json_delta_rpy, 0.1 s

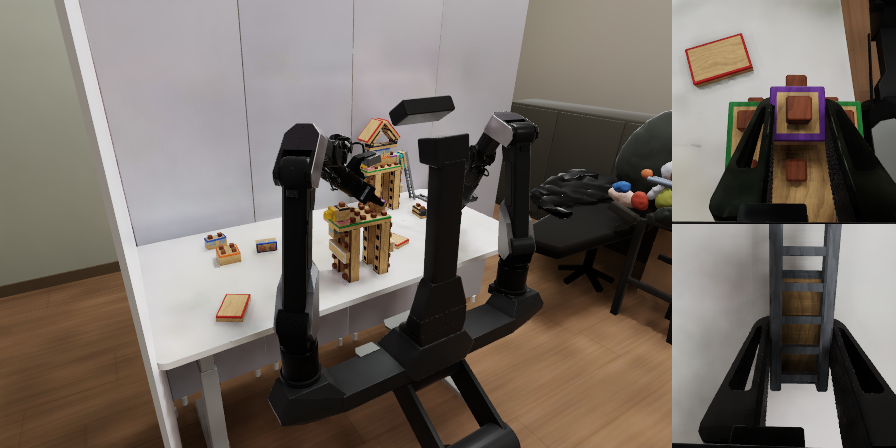R 317 -410 57, 40 0 -92, -2 -100 0, 31. L 225 -16 206, -4 -80 -60, -100 6 -1, 31. Camera -638 602 613, 79 -45 -41, -49 -87 0

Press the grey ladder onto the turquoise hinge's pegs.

{"right": {"position": {"x": -1.6, "y": -0.8, "z": 0.1}, "grip": 0.00}, "left": {"grip": 0.00}}
